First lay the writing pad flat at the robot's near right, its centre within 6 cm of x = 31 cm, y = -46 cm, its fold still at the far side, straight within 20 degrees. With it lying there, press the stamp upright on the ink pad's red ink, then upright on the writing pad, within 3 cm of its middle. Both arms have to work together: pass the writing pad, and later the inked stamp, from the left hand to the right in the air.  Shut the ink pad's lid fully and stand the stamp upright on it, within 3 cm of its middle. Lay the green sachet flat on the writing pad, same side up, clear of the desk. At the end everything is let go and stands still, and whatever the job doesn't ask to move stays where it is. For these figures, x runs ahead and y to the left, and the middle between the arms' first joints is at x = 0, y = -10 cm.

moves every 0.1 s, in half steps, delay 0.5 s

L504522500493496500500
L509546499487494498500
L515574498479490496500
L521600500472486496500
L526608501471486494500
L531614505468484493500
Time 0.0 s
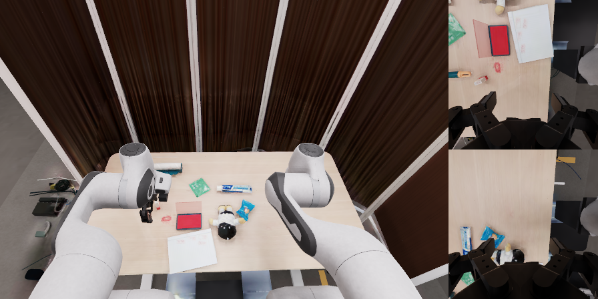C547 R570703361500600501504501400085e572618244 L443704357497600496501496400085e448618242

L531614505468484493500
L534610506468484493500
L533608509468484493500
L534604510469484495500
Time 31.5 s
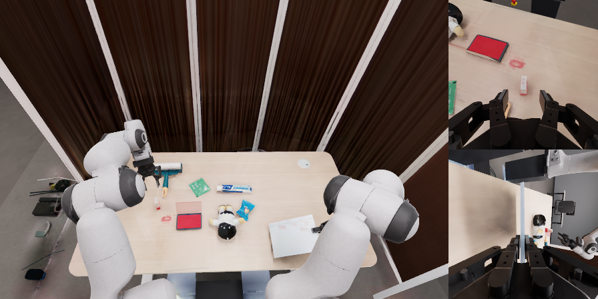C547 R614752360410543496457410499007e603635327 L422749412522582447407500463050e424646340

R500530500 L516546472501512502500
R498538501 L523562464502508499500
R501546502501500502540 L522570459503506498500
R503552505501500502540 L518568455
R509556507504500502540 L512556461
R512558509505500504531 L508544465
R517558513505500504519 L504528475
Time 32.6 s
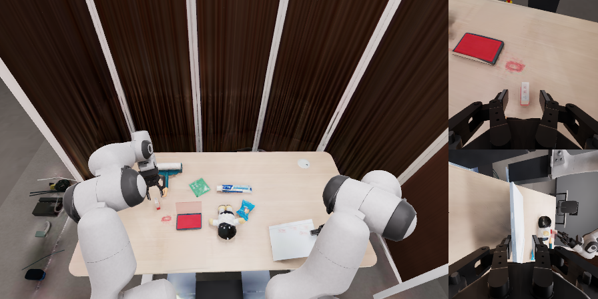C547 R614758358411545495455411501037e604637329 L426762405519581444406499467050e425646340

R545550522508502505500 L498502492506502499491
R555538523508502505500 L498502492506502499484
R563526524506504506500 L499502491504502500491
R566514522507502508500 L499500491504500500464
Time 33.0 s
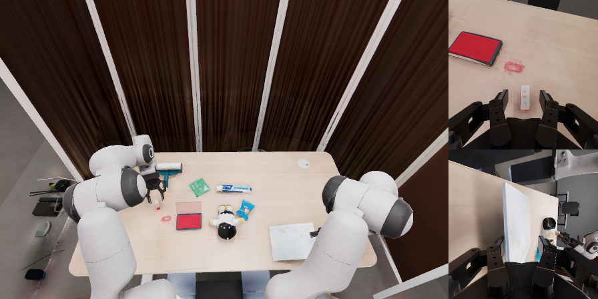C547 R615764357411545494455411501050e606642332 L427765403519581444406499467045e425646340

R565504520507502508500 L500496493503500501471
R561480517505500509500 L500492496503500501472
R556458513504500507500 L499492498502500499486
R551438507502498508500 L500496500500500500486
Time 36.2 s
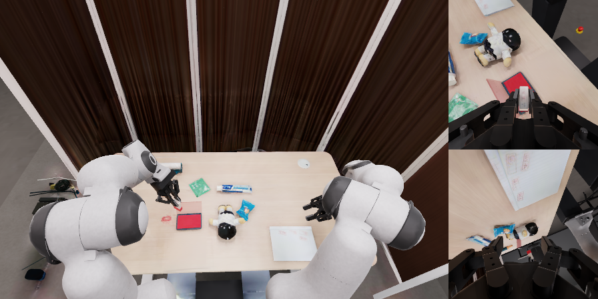C547 R604743377417555493489471405060e597626319 L461738383551583475455501411014e441616304

R484496516520496502500 L532538516497492495490
R491498512514500504500 L530536519497492495490
R494500513511502503500 L528534521496492493490
R495502512509502504500 L528530521498494492490
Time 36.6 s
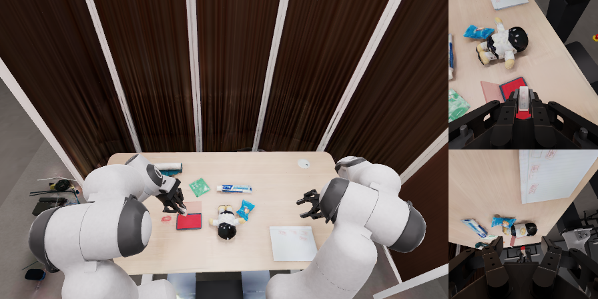C547 R598740380419558494501491400060e594624316 L466745378552584482466501406014e443615300

R496500514509502504500 L528528521498494492490
R496500514508502502500 L528524521500494493490
R497500511506502503500 L529524522500496493490
R499500505 L528522521500496493490
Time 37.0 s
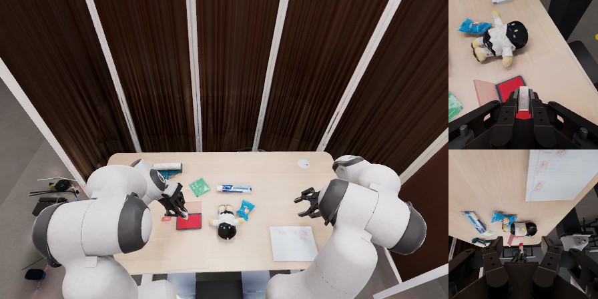C547 R596740381419558495504496400060e593623315 L466750377551584482467500406014e443615302

L528518521500496493490
L528512521500496493490
L528508521500496493490
L528504521500496493490
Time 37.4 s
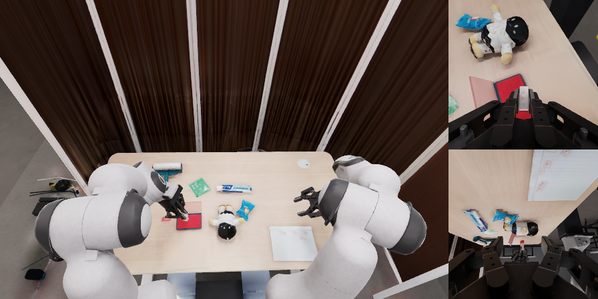C547 R596740382418558497504499400060e593623315 L466753377551584482468499405014e442616305

L528504521500496493490
L528504521500496493490
L525504518499498494490
L516504516
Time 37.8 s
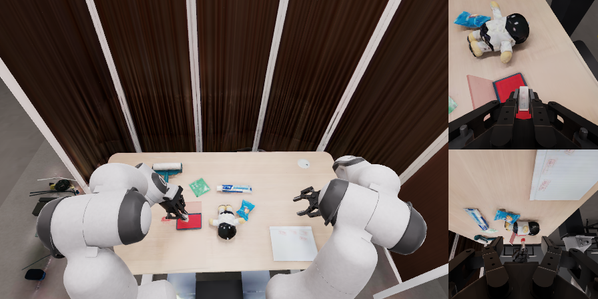C547 R596740382418557498503501400060e593623315 L466755377551584482468499405014e441617307

L507502512
L501500509
hold
L497496499
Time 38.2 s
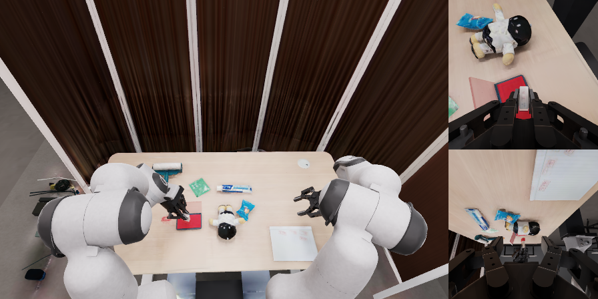C547 R596740382418557498503501400060e593623315 L469756378553583482469500405014e441617308

L497496495
L497496495
L497496495
L497496495
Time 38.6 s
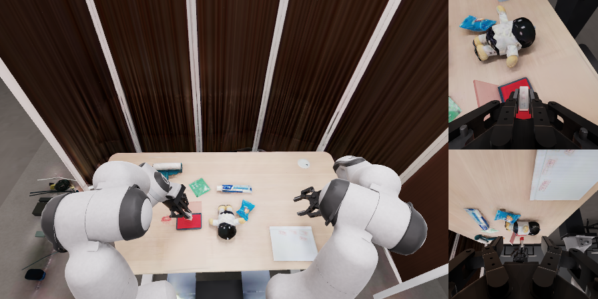C547 R596740382418557498503501400060e593623315 L470756380554582482469500405014e441618310

L497496495
L497496495
L497496495
L495496496
L496496498
L498496497
L498496497
L499496498
hold
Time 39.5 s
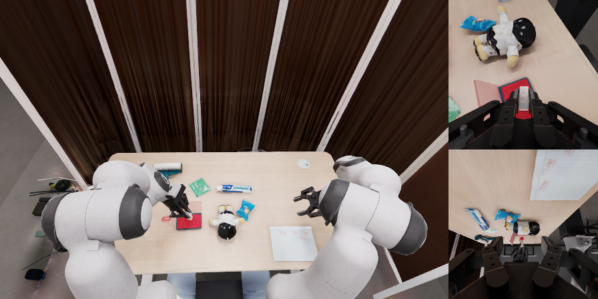C547 R596740382418557498503501400060e593623315 L470756380554582482469499405014e441618310

hold
L500502496
L500502496
hold
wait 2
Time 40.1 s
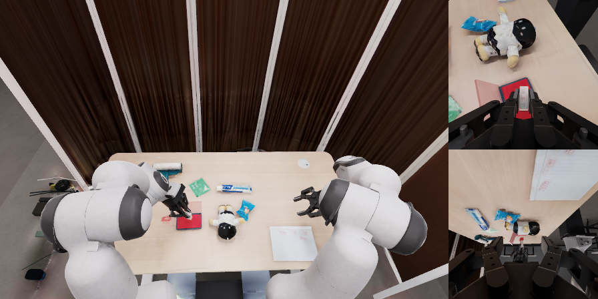C547 R596740382418557498503501400060e593623315 L470756380554582482469500405014e441618310

hold
hold
L499506503
L499514503
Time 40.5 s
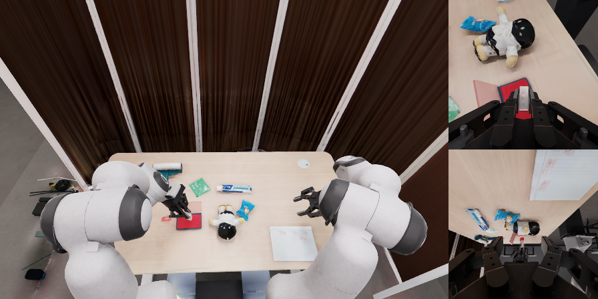C547 R596740382418557498503501400060e593623315 L470756379554582482469499405014e441618309

L499514503
L499520503
L499524503
L499524505
L500528507
L501534509
L501532509
L502534511
L502536511
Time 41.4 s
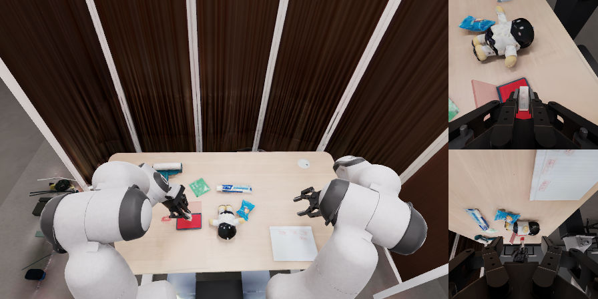C547 R596740382418557498503501400060e593623315 L470756379554582482469499405014e441618309

L503532512
L503534512
L504536514
L504532514
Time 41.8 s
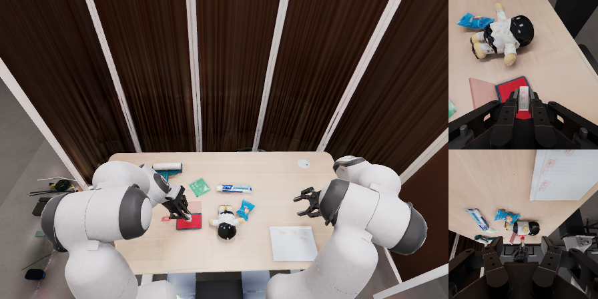C547 R596740382418557498503501400060e593623315 L469758378554582482470498405014e441619310

L505534516
L505534516503504498490
L506530518505504497490
L506532518505504497490
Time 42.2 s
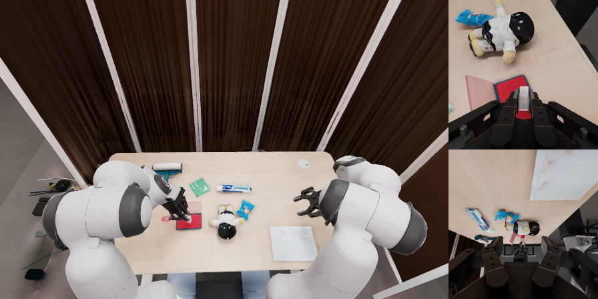C547 R596740382418557498503501400060e593623315 L469760378554582482471498404014e440619312

L507534519
L508532518
L508534518
L500500500500500500490
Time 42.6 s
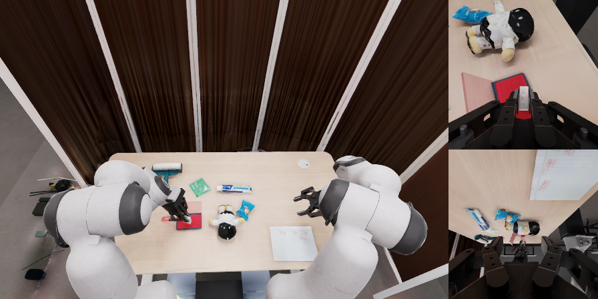C547 R596740382418557498503501400060e593623315 L469762378553582481471498404014e440620313

hold
hold
hold
L500506500
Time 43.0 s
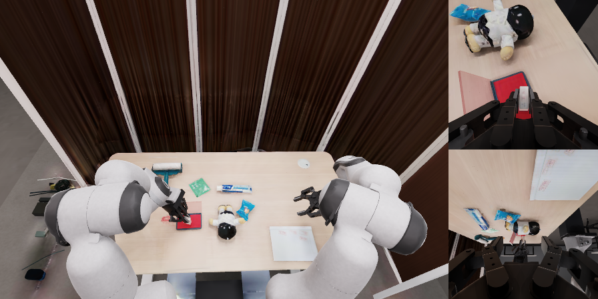C547 R596740382418557498503501400060e593623315 L469764378553583482470498405014e440620313

L500512500
L500514500
L502516499
L502476499
L500436500
L526404501500498500490
L549382501501494502490
L576404499502492503490
L597438496502490503490
L609470492499490503490
L583494491498492501490
L578502498498492501490
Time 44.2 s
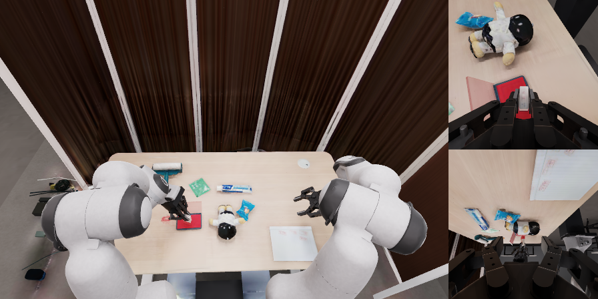C547 R596740382418557498503501400060e593623315 L470756378554582481471498404014e441618309

L578502503500490500490
L590496507501488502490
L573498506501490502490
L580496506501490502490
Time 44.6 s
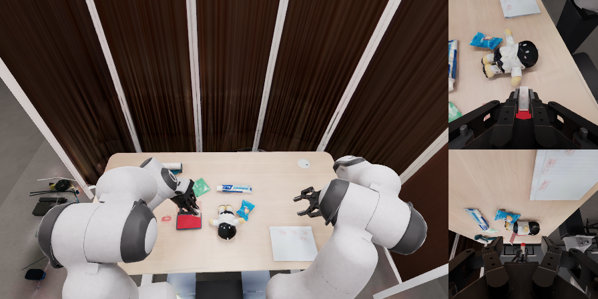C547 R596740382418557498503501400060e593623315 L482745378554582484474498403014e447614299

L584492509503488501490
L589490510503488501490
L577492508503490501490
L571490510502492499490
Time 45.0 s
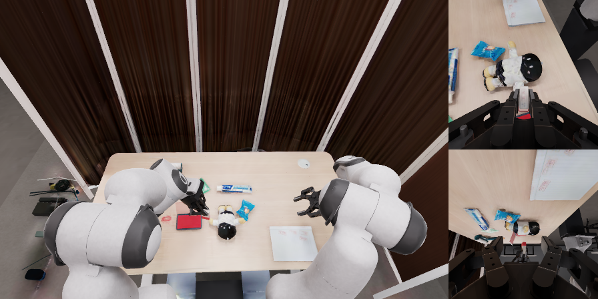C547 R596740382418557498503501400060e593623315 L493744377555582485478497403014e450614298

L563490512502492499490
L557492515502492499490
L555492514502492499490
L549494513502492499490
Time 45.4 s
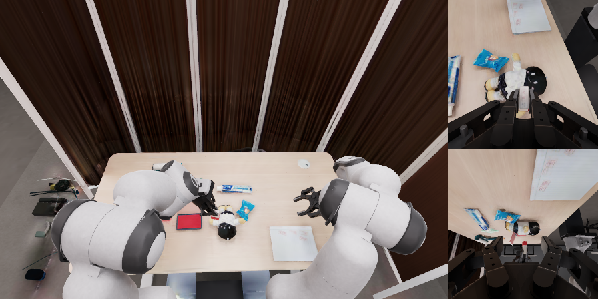C547 R596740382418557498503501400060e593623315 L505743377555583488482497402014e452614298

L545496513502494499490
L540498513500494500490
L539498512
L540500513
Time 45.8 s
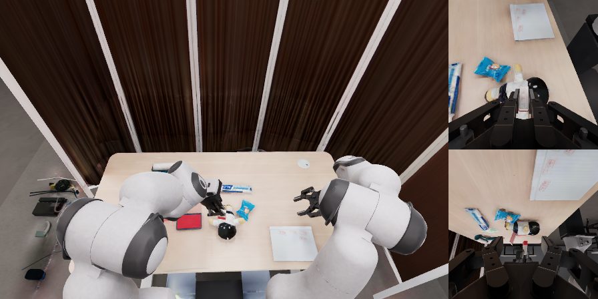C547 R596740382418557498503501400060e593623315 L511742377555583489484498401014e453614297

L540500513501494497490
L533502513
L529504513
L523506512
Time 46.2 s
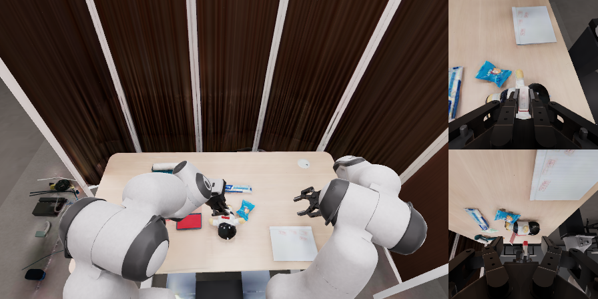C547 R596740382418557498503501400060e593623315 L516741377555583490487498401014e454614297

L521506513
L521506513
L521506513
L520506511
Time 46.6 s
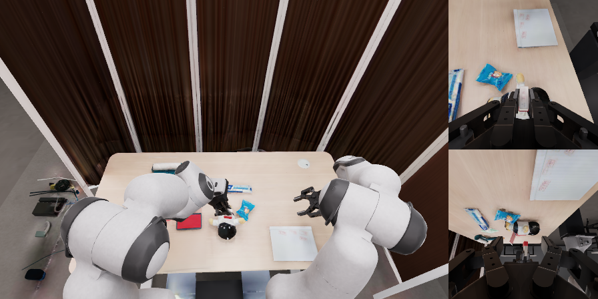C547 R596740382418557498503501400060e593623315 L518740377555583491488498401014e455614297

L517506509
L510506506
L505504504
hold
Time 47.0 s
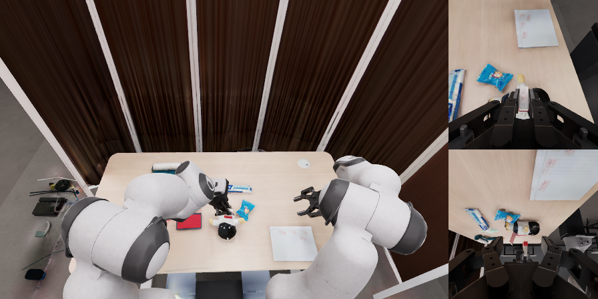C547 R596740382418557498503501400060e593623315 L518740377555583492488498401014e455614297

hold
L497496499
L496496498
L496496498
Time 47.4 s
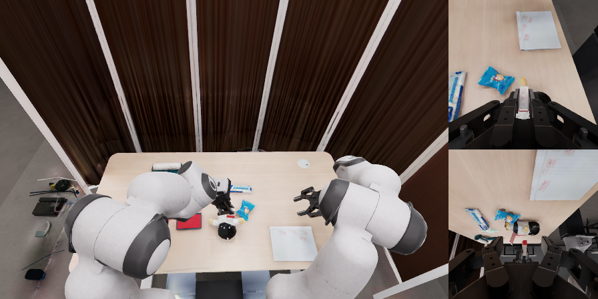C547 R596740382418557498503501400060e593623315 L521741378556582492489498401014e455615299

L496496498
L496496498
L496496498
L496496498
L496496498
L496496498
L496498498
L496498498
L495500496
L495502496
L497502495
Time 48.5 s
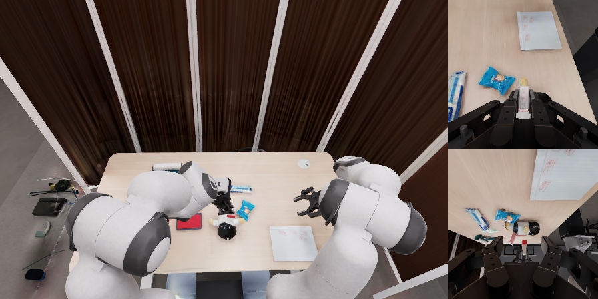C547 R596740382418557498503501400060e593623315 L521741379556582492489498401014e455615300

L497502495
hold
hold
hold
hold
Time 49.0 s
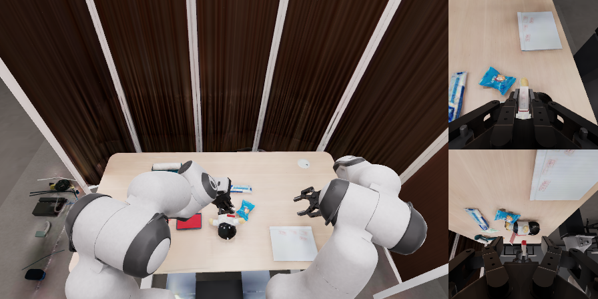C547 R596740382418557498503501400060e593623315 L521741379556582492489498401014e455615299

hold
R486504499
R474506499
R445510497
R420514494
R401518493
R392516489
R392510487501506497500
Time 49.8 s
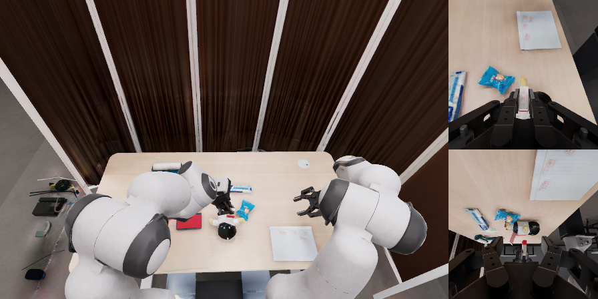C547 R595740382418557498503501400060e593623315 L520741378556583492489498401014e455615299

R395504483502506496500
R397500482502508496500
R398500481504508495500
R426498481502508496500
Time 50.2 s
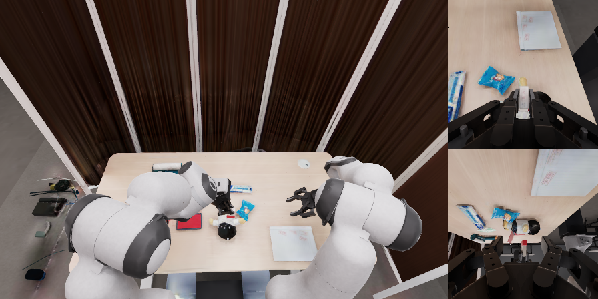C547 R584743383417556495506499400060e590622316 L521741378556583492489498401014e455615299

R426500481502506496500
R423502483502506496500
R412506484502508496500
R430504483501506495500
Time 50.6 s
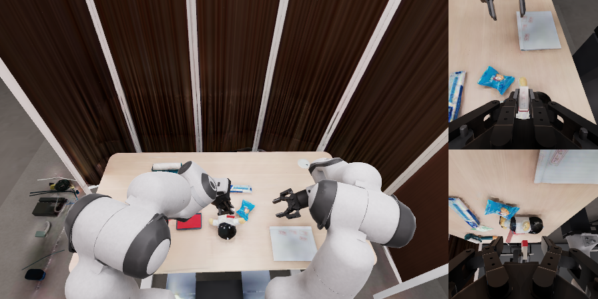C547 R571745382417555495506499400060e586621315 L521741378556582492489498401014e455615299

R426504481501506495500
R423502480501506495500
R417502481504506495500
R412504480501506495500
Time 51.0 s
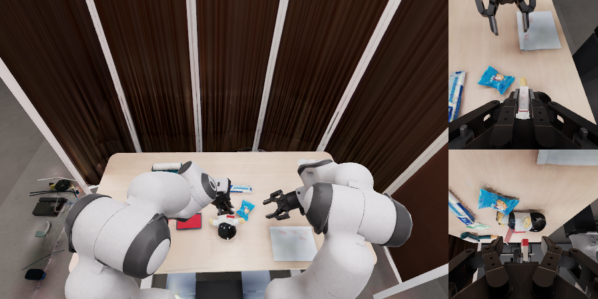C547 R558747382417555496505500400060e582620314 L520741378556582492489498401014e455615299

R409504479501504495500
R415502478501504495500
R422498481501506495500
R438496481501506495500
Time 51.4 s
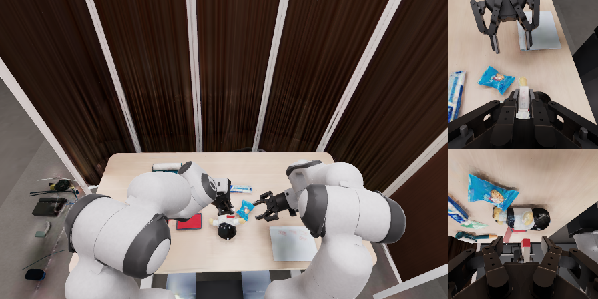C547 R548748381417555495505499400060e579619314 L520741378556582492489498401014e455615299

R450494483503506494500
R468492484503506494500
R477492485501506495500
R484492484501506495500
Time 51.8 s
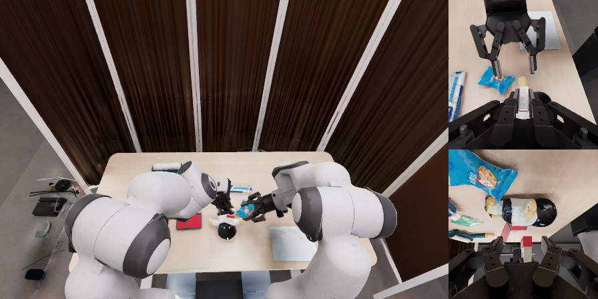C547 R532750380417555495505499400060e575619314 L520741378556582492489498401014e455615299

R486492485501506495500
R491494484501506495500
R494494485501506495500
R498494485501506495460
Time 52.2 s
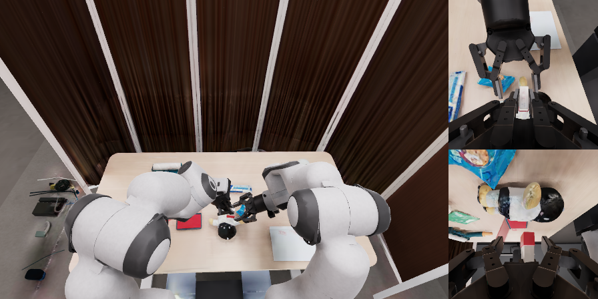C547 R525750380417555495506500400060e572619314 L520741378556582492489498401014e455615299

R501494486501506495460
R503494485501506495460
R503494485501506495460
R502494492503506494471 L503500498
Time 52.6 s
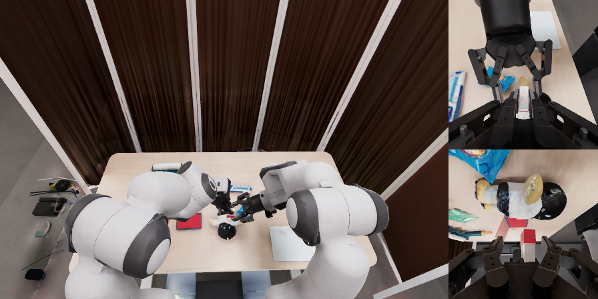C547 R522750380417555495506500400060e572619314 L520741378556582492489498401014e455615299

R502494496504504495479 L506500494
R502496496502502496480 L506502494
R500496496502500499480 L504502495
R498498497 L501502495501502502529
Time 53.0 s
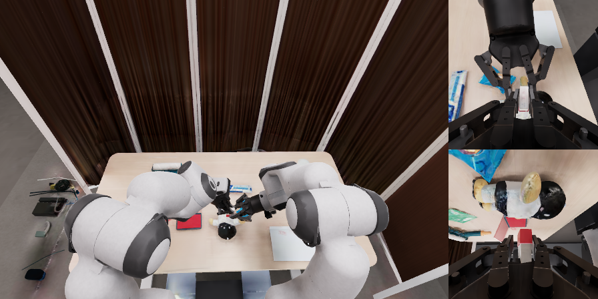C547 R521750379417555495505499400025e571619313 L520741379556583493490498401014e455615299

L501502497501502502529
L501502497501502502529
R497500499500500500482 L497502499501500502521
R524502493500500500482 L477480504501500502509
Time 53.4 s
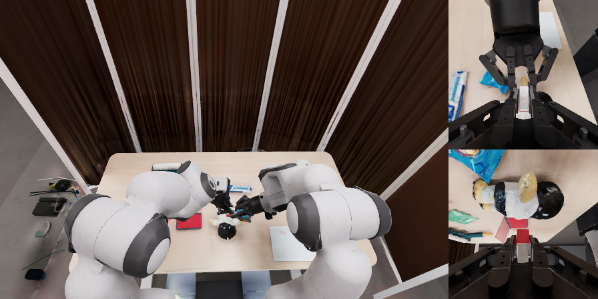C547 R522749378418557498502500400020e571617311 L520740379557582493490498401014e455615299

R548504488500500500482 L461458509
R577504478 L438454518498498508487
R598504470 L418458527494498517487
R607502465 L408466533490494522487
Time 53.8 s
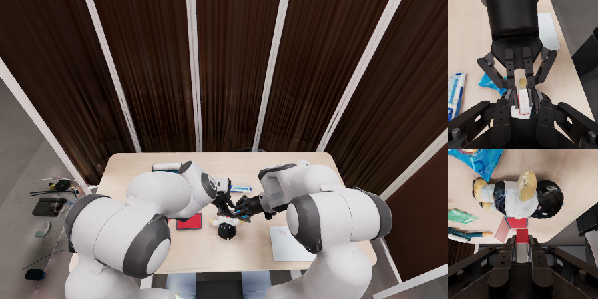C547 R521749378418557498503500400018e571617310 L521740378557582492489498401039e455614299

R608500462 L409482542485492525500
R602498461 L412496547483492526500
R600498460 L413508553482490529500
R574498468 L437512546484492521500
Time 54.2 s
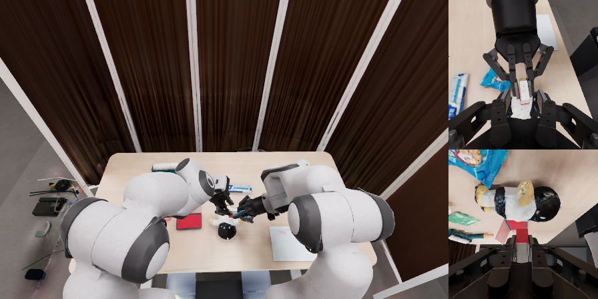C547 R526750377419558499502501400018e572617309 L518736379556582491487498401037e455614296

R574498468 L439518550484492521500
R577500466 L434524553481492523500
R589500462 L423524559481490527500
R574500468 L437520555484490521500
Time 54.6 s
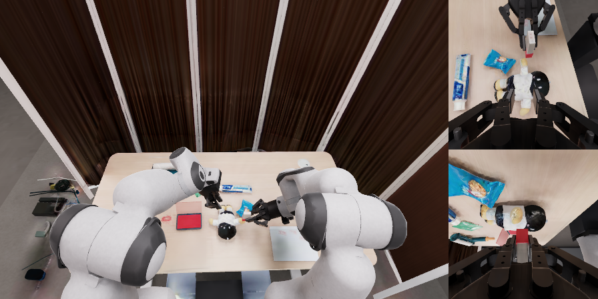C547 R542750373419558500501501400018e576616308 L505733383545588488488492401030e453613294

R580500470 L436520556484490521500
R583500468 L430522555482492525500
R592502467498496504490 L419522559482490529500
R576500476 L436518554485490523500
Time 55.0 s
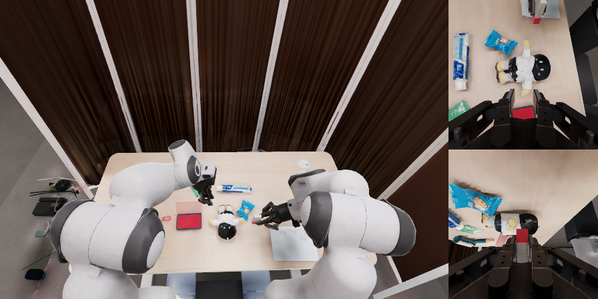C547 R554751369419558499502501400018e579616306 L494734388533593482491484402030e451614299

R582502477 L436524554485490523500
R588504476498494504490 L434528550483490526500
R598508473497492502490 L428532551483490531500
R583510479498494504490 L444528547486492524500
